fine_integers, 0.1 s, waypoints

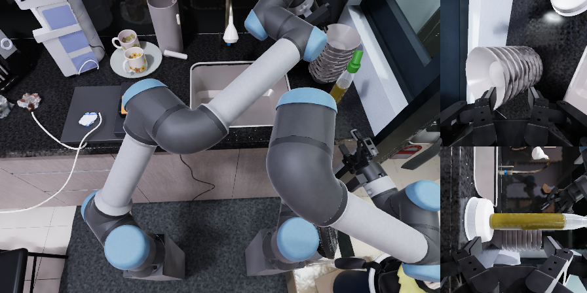R 292 -452 103, 96 27 -2, 2 1 100, 85. L 627 -375 248, 15 -60 -79, -19 76 -62, 44. Camera -112 -9 835, 48 -3 -88, -4 -100 1
29236,-45210,10305,10794,14212,13944,8487,62657,-37511,24838,-3552,28699,-9923,4420

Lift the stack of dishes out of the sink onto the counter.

29258,-45186,10265,10788,14220,13950,8500,62510,-36539,25831,-3539,28774,-9860,4458
